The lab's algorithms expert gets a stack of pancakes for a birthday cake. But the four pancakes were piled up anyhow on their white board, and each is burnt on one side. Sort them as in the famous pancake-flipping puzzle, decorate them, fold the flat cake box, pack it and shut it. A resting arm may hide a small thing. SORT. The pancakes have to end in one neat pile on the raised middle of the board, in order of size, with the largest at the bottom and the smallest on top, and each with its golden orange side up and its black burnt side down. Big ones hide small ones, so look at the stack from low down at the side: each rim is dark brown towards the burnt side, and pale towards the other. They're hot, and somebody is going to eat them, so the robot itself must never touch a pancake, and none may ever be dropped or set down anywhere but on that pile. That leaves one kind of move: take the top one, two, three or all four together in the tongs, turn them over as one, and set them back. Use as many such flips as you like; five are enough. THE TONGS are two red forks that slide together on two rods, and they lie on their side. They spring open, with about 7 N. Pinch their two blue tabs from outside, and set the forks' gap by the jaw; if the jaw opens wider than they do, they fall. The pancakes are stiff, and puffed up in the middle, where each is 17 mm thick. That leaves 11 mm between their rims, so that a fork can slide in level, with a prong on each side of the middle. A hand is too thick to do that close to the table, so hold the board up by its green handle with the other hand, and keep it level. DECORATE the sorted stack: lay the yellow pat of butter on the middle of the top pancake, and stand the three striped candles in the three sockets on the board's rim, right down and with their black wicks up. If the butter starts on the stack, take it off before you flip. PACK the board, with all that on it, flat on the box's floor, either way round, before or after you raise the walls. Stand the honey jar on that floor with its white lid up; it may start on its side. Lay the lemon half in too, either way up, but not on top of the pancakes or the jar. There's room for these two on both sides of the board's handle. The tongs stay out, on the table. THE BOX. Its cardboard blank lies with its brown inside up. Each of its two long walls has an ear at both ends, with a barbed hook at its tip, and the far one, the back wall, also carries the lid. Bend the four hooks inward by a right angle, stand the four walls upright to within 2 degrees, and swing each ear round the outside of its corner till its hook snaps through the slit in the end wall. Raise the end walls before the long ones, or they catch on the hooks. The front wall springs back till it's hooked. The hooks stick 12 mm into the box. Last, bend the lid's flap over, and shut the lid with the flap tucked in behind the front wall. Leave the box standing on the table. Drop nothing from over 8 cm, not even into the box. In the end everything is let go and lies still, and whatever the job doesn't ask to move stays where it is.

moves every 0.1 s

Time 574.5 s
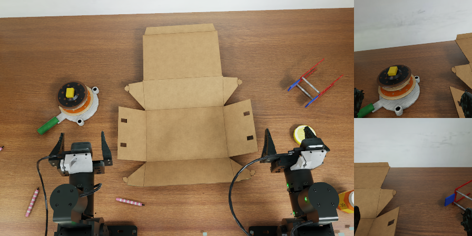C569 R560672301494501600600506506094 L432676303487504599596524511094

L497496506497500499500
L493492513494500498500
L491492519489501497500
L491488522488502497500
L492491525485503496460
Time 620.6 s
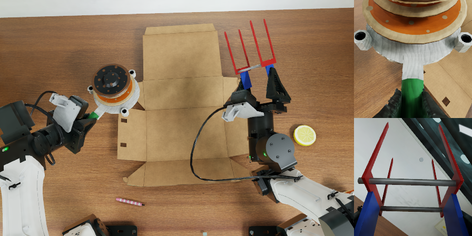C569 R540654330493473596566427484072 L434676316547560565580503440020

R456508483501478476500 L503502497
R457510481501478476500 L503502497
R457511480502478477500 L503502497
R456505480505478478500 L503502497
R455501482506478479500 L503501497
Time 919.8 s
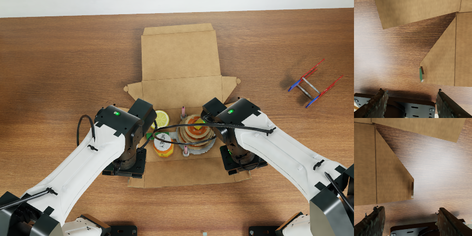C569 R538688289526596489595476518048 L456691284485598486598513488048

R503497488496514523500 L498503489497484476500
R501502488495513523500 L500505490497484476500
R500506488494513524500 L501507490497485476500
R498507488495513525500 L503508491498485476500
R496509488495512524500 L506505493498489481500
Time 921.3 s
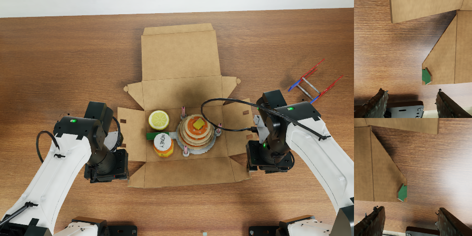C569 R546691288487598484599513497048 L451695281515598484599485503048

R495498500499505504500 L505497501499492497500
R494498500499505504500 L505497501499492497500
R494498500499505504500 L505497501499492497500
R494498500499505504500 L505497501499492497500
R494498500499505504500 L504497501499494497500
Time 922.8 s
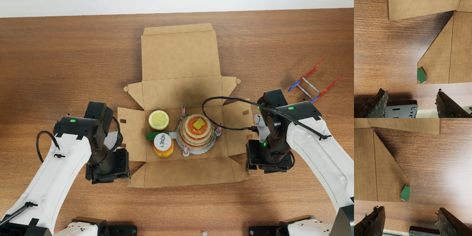C569 R545691289485597483599514495048 L452694281518597484598483509048

R497499499 L501498502
R497499499 L500499501
R498499500 L500499501
R498499500
R496508499502500501500 L502505500502499499500
R495515498504499501500 L504510499503499499500
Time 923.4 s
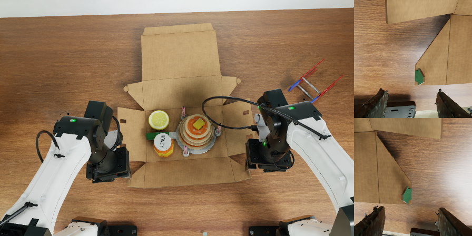C569 R545691290484598486599515494048 L453695283519597486598482509048

R496519493503499501500 L504513495
R497518486 L504515490500499500500
R497515487 L505514490
R498513489 L504513490
R498511489 L503511490499500500500
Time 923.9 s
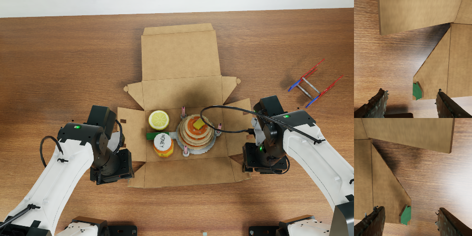C569 R544697289484598488599516495048 L454699282519598489598482511048

R498508490 L503511490
R499506490 L503512491
R499505490 L503512491
R499505490 L503511491
R499505491 L502508490
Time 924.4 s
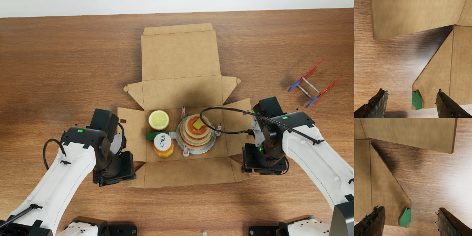C569 R544698289484598488599516495048 L455701282519598490598482511048

R499504491 L501506491
R499504491 L501506491
R499504491 L501506491
R499504491 L501506491
R499504491 L501505492
R499503493 L501505492
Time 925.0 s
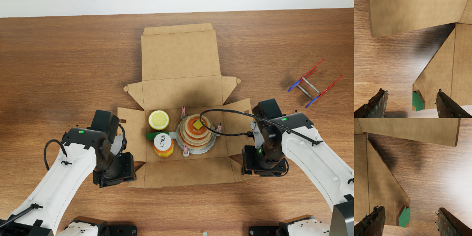C569 R544699287484598487599515495048 L455702281519598490598482511048

R499501496 L501504494
L501504494
L500503495
L500503495
L500503495
L500503495
L500503495
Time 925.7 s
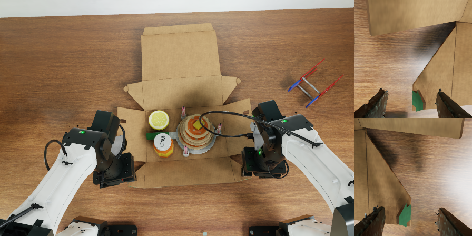C569 R544699287484598487599516495048 L455702281519598489598482511048

L500503495
L501502497
L501501498
hold
hold
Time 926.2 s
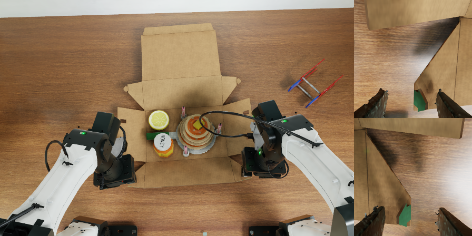C569 R544699287484598487599516495048 L455703280519597488598482511048

R500500500500500500460 L500500500500500500460
R500500500500500500460 L500500500500500500460
R500500500500500500476 L500500500500500500475
R500500500500500500494 L500500500501500500494
hold
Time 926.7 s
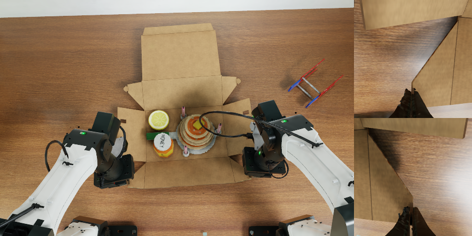C569 R543699287483598487599516496002 L455703280520597488598481511002

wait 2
R501501500501497493499 L499500500500503507499
R501501500501494488499 L499500500499506512499
R501500501501492484499 L499499501499508517499
R500498504501492483499 L499498504499509518499
R500498505501491482499 L499499504499509519499
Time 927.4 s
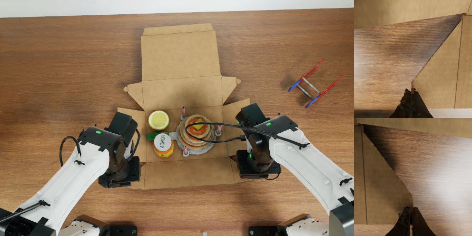C569 R542699286501599489600500505002 L456702280502599487600498501002

R500498505501491481499 L499499504499510519499
R500498505501490481499 L499499504499510520499
R500498505501490481499 L499499504498510520499
R501499505501490482499 L499499504499511520499
R501500504501490481499 L499500504499511519499
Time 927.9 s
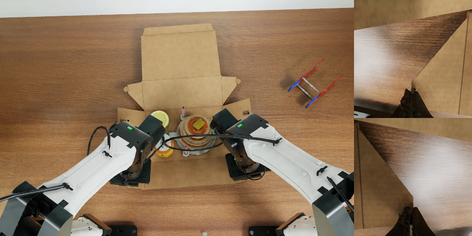C569 R540698286526596493596476517002 L457701280475596488597523489002

R501501504500492486499 L498501503499508514499
R502502504500494492499 L497502503498506508499
R502503503499496496499 L497502503498504504499
R502503503498496497499 L498502502497504503499
R502503502498496497499 L498502502497504503499
R502503502498496497499 L498502502497504503499
R502503503498496497499 L498502502498504503499
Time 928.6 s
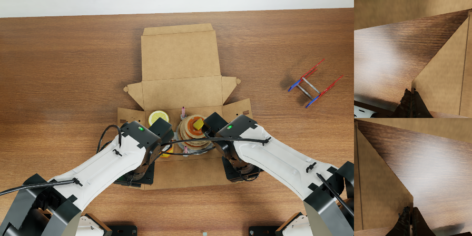C569 R540698286532595494593470519002 L458701280469594489595529486002

R502503503498496497499 L498503502498504503499
R501503503498496497499 L498502502498504503499
R501503503498496497499 L498502502498504503499
R502503503498496497499 L498502502498504503499
R502503503498496497499 L498502503499503502499
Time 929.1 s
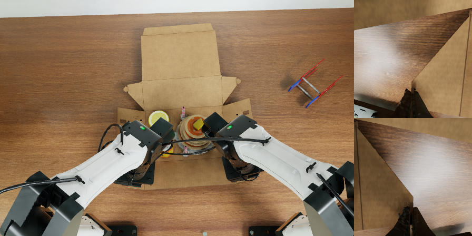C569 R540698286532595494593470519002 L458701280468594488594530486002

R502503503498496497499 L498501503499503502499
R502503503498496497499 L498501502499503502499
R501503503498496497499 L498501503499503502499
R501502503499497497499 L498501503499503502499
R501502503499497497499 L498501503499503502499
R501502503499497497499 L498501503499503502499
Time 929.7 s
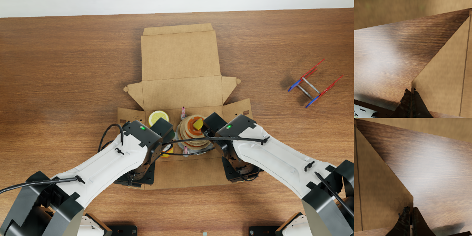C569 R540699286533594494593469519002 L458701280468594488594530486002

R501502503499497498499 L498501503499503502499
R501502503499497498499 L498501503499503502499
R501502503499497498499 L498501503499503502499
R501502503499497498499 L498501503499503501499
R501502503499497498499 L498501503500503501499
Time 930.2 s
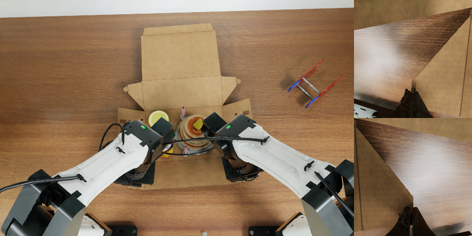C569 R540699286533594493593469519002 L458701280467594487594531485002

R501501501499498499499 L499500501500502500499
R500500500500500500499 L500499500500500500499
R500500500500500500523 L500499500500500500523
R500500500500500500523 L500500500501500499523
R500500500500500500514 L500500500501500500514
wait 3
R493491497499501501500 L506491498500499499500
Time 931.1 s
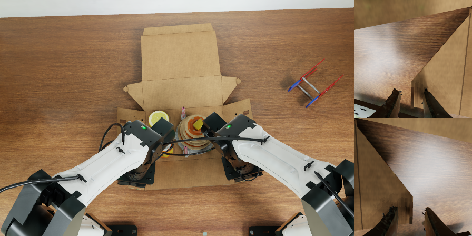C569 R540698286533594493593469520024 L458701280467594487594531484024

R486482495 L513482496499499498500
R481476497 L517475499499498498500
R479475502501503503500 L521474505502497496500
R491479502501508510524 L509479503502493489525
R502482500500511516524 L497483500502489483525
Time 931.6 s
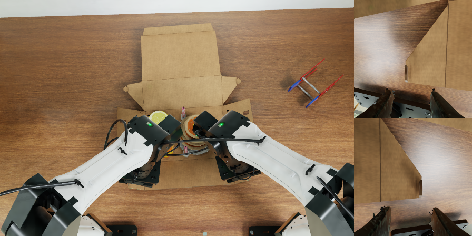C569 R536691285530595492594472520042 L461694280471595486595527485043

R507484499500513522511 L491485498502487478511
R508487497499512524500 L490489496501489476500
R506497495497511525500 L493497495499490475500
R504502495496510525500 L495501495499491474500
R501505494497509524500 L498505496500493476500
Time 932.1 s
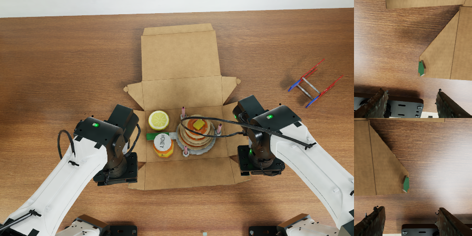C569 R543689286502599488600498501048 L454692279500599486600500505048

R498505495498506521500 L500505496501496478500
R497504495499505518500 L502505497501497481500
R496502497499503515500 L503503498501498485500
R496500497500502511500 L505500499501500489500
R495498498501501507500 L505498500501500493500
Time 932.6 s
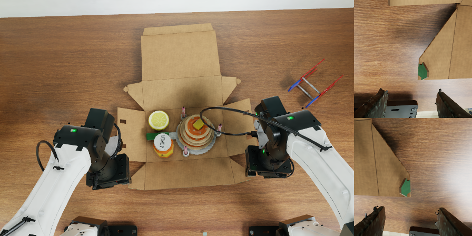C569 R545691285486598486599513495048 L453695278517598486598484509048

R497497501501501504500 L503497503502500496500
R499497505 L500498506
R500498507502501501500 L498498508502499499500
R500498508 L499497508
R500497507 L499497507
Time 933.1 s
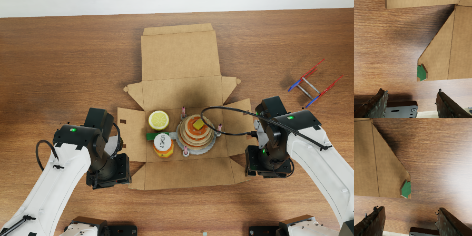C569 R545692286485598486599514495048 L453695279518597486598483508048

R499496506 L499496507
R499496507 L499496507
R500496507 L499496507
R500496506 L499496507
R500496506 L499496507
R499496506 L499496507
R499496506 L500496507
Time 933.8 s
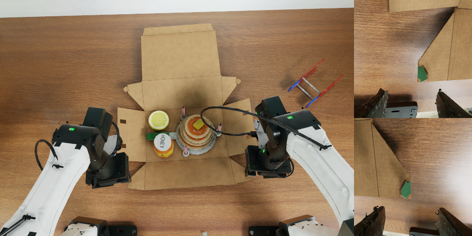C569 R545692286485598485599514495048 L453695279518597487598483509048

R500496506 L501497505
R500496506 L501498503
R500496506 L501499502
R499496506
R499496506
R500496506
R498503506503500501500 L504507501501499500500
R496509506503499500500 L507513500501499501500
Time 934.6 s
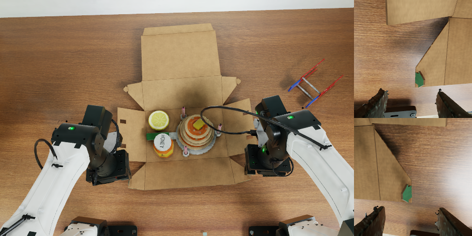C569 R544692287485598488599515495048 L453695282519598491598482508048

R497510503 L507514495
R499513496 L506516488496499502500
R499513494499500499500 L505516489496499502500
R499512494 L504516489496499502500
R499510494 L502515488496498503500
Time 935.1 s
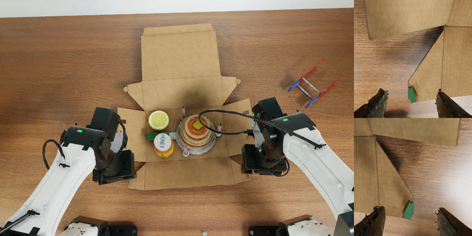C569 R543696288484598490599516497048 L456699283519598493598482508048

R499509494 L501514488496498503500
R499510493 L501514488496499502500
R499511493 L501515489496499502500
R500509494 L500514488496499502500
R500506494 L499511488496499502500
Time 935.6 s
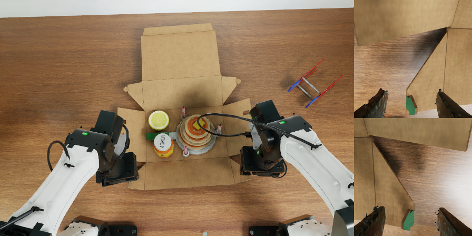C569 R543699288484598490599515497048 L456703282519598493598482508048

R500504495 L499508489496499502500
R500504495 L499507490497499502500
R501504495 L499506490497500502500
R501504495 L499506490497500502500
R501503495 L499506490497500502500
R501503495 L499506490497500502500
R500503495 L499506490497500502500
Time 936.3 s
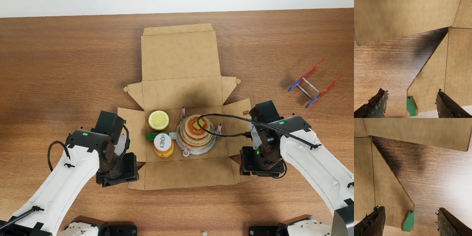C569 R543699288484598490599515497048 L456703282518598492598482509048

R500503495 L499506490497500502500
R501503495 L499505493497499502500
R501503495 L499502496
R501503495 L499501497
R501503495 L499501498
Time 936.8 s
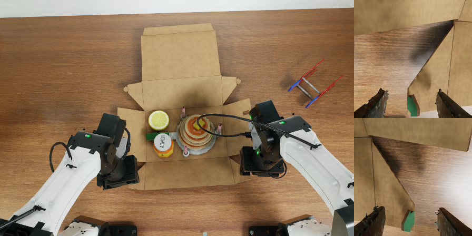C569 R543699288484598490599515497048 L457704280518598490598483509048

R501503495 L499501498
R500502497 L499501498
R500501498 L499501498
L499501498
L499501498
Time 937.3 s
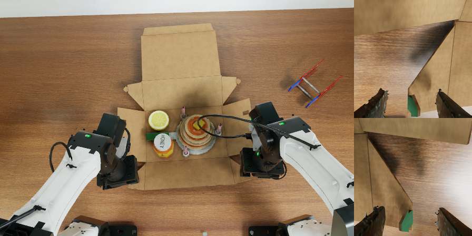C569 R543700287485598489599515496048 L457704280517598490598484510048

L500501498
hold
hold
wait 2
R500500500500499500460 L500500499500500500460
R500500500500499500460 L500500500500500500460
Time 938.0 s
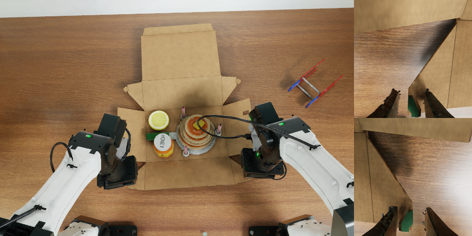C569 R543700287485598489599515496016 L457704280517598490598484510017

R500500500500499500476 L500500500500500500475
R500500500500500500494 L500500500500500500493
hold
hold
hold
R499500500501498495499 L501499500500503504499
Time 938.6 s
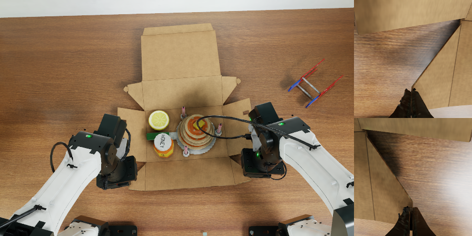C569 R543700287487598489599513498002 L456704280515598490599486509003

R499500500501495489499 L501499500499506510499
R499499501501494485499 L501499502500508514499
R499498503501493484499 L501498503499508516499
R499498504501493484499 L501497503500507516499
R499498504502492484499 L501497503500508517499
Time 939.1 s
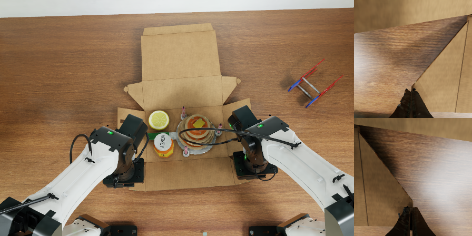C569 R542701286508599491599493508002 L457704280493599488600507498002

R499498504502491483499 L501497503500509517499
R499497504502490483499 L501497504500510517499
R499497504502490483499 L501497504499511516499
R499497504501489483499 L501498503499512516499
R500498504500491488499 L500499503499510511499
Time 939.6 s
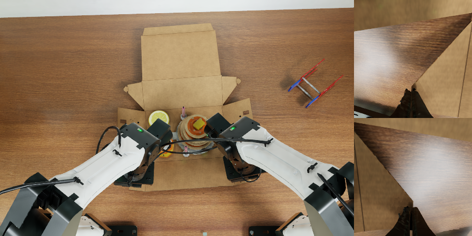C569 R540700286531595495594470516002 L458703280469595489595529489002

R500500503500493494499 L500500502499508505499
R500500503499494498499 L500500502498506502499
R500500503498494498499 L500500502498506501499
R500500503498494498499 L500500502498506501499
R500500503498494499499 L500500502498506501499
R500500503498494499499 L500500502498506501499
R500500503498494499499 L500500502498506501499
R500500503498494499499 L500500502498506500499
R500500503498494499499 L500500502498506500499
R500500503498494499499 L500500502498506500499
R500500503498494499499 L500500502498506500499
R500500502499494499499 L500500502498506500499
R500500502499494499499 L500500502499506500499
R500500502499494499499 L500500502499506500499
R500500502499494499499 L500500502499506500499
R500500502499494499499 L500500502499506500499
R500500502499494499499 L500500502499506500499
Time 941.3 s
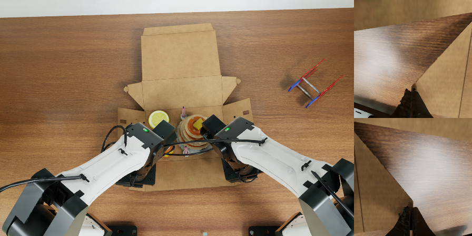C569 R540700286534594495593467516002 L458703280467594489594532488002

R500500502499495499499 L500500501499505500499
R500500501499497500499 L500500501499503500499
R500500500500500500499 L500500500500500500499
R500500500500500500523 L500500500500500500523
R500500500500500500523 L500500500500500500523
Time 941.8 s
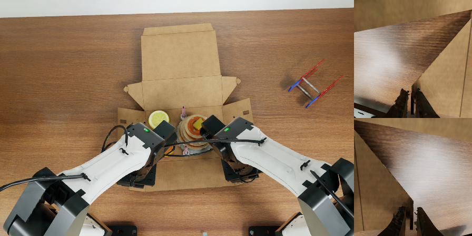C569 R540701286534594495593467519017 L458704280466593488593532483017

R500499500501501500514 L500499500501497500514
R500499501502503500500 L501498501503494499500
R500499501502503500500 L501498501503493499500
R501499501502503500500 L500498501503493499500
R494491498501503501500 L506490499502493499500
R488484495500504502500 L512483498501493498500
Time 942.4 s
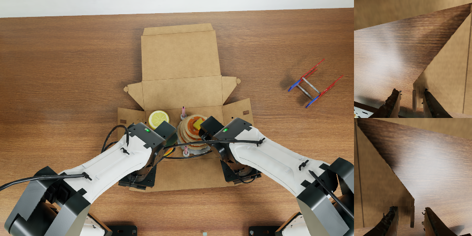C569 R539700285535593494592467522024 L458703279465593487592533480024

R484477497500504502500 L518477501502492497500
R485482502502506504500 L516483504504491496500
R489489503503507504500 L511490502504490497500
R494494500502507503500 L507495499503489497500
R495494500501506503500 L506495499503490497500
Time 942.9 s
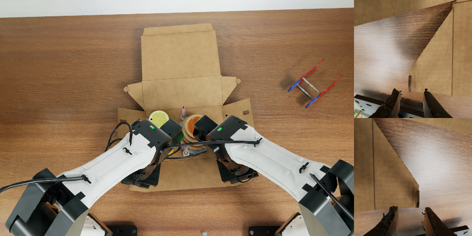C569 R537696285535593494592467522024 L460699280465593488592532478024

R495494500501506503500 L506496500503490497500
R495494500501506503500 L506496500503490497500
R494494500501506503500 L506496500503490497500
R495494500501506503500 L506495500503490497500
R495495500502506503500 L506495500503490497500
R495495500502506503500 L505496500503491498500
R495495500501506503500 L505496500502492498500
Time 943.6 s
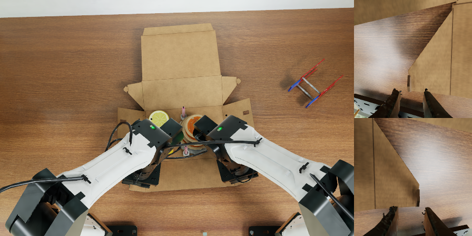C569 R537696285535593494592467522024 L461699280465593488593532480024

R495495500501506503500 L504496500502492498500
R495495500501506503500 L504496500502492498500
R495495500502506503500 L504496500502493498500
R495495500502505503500 L503496500502493498500
R495495501501505503500 L503496500502493498500
R495495501501506503500 L503496500502493498500
R495495501501506503500 L503496500502493498500
R495495501501505503500 L503496500502493498500
R495495501501506503500 L503497501503493498500
R496495501502506503500 L502497501502495499500
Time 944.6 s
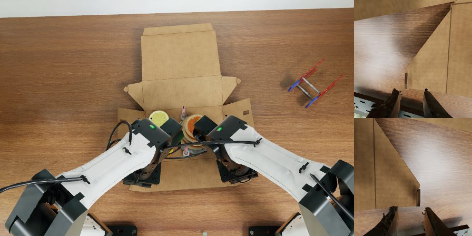C569 R536696285535593494592467522024 L462698280467593487594531485024

R495495501502505503500 L501498501502497499500
R496495501501506503500 L501498501
R496495501501506503500
R495495501502505503500
R495495501502505503500
R496495501501506503500
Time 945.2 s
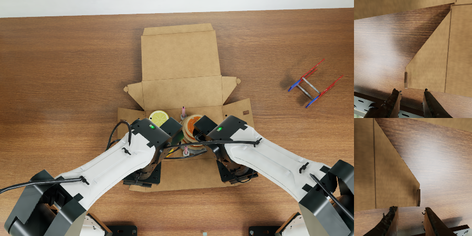C569 R536696285535593494592467522024 L462698280467594488594531486024

R496495501501506503500
R495495501502506503500
R495495501502506503500
R496495501501506503500
R496495501501505503500
R495495501501505503500
R495495501502505503500
R495495501502506503500
R496495501501505503500
R496495501501506503500
R495495501501505503500
R495495501501505503500
R496495501502506503500
R495495501502505503500
R495495501501505503500
R496495501501506503500
R495495501502505503500
R495495501502505503500
R496495501501506503500
R496495501501506503500
R495495501502505503500
R495495501501505503500
R496495501501505503500
R496495501502506503500
R495495501502505503500
R496495501501505503500
R496495501501506503500
R495495501502505503500
R495495501502505503500
R496495501501506503500
R496495501501506503500
R495495501502505503500
R495495501502505503500
R497496501501504502500
R499499500500501501500
R500500500500500500500
hold
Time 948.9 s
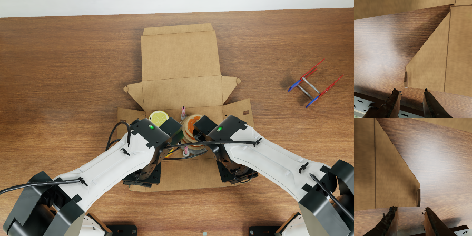C569 R536696285535593494591467524024 L462698280468594488594531487024

hold
hold
hold
hold
R504493498500503506500 L497494497500500494500
R508488496499503513500 L493489495499500487500
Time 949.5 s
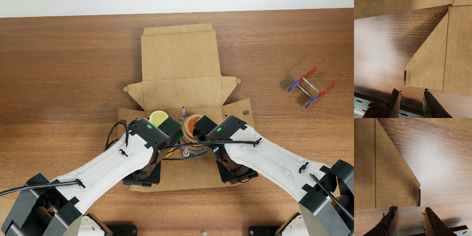C569 R537696285534594494592468523024 L462696280472595489596527489024

R509483496498502518500 L490485495499500483500
R506481496497500521500 L489488492497502483500
R500486508499498517525 L492493504499504489525
R496489521501498513525 L494497519501505494525
R493491525503498510511 L496499524502505497511
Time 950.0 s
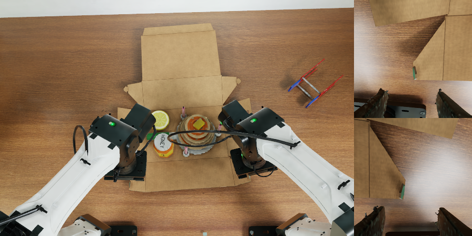C569 R542690288517598495597484520048 L458690284489599494599510492048

R491491535505499510500 L496498532504504497500
R492492541506499510500 L495499537505503497500
R493492546507500510500 L494500541506503497500
R494492546508499510500 L494502542506503496500
R495493546508499510500 L494503542506503496500
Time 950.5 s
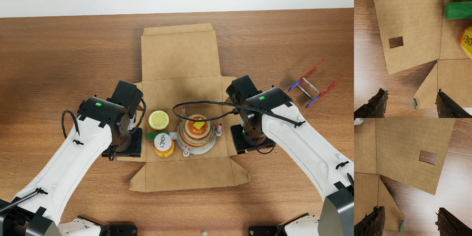C569 R541688305508600504598491518048 L456689300496600505600505494048

R495493546508499510500 L495504541506503495500
R495494532505499508500 L497504528503504496500
R495495533506499508500 L496506528503504497500
R495495539507500509500 L496507534504503496500
R496496547508501510500 L494507542506502496500
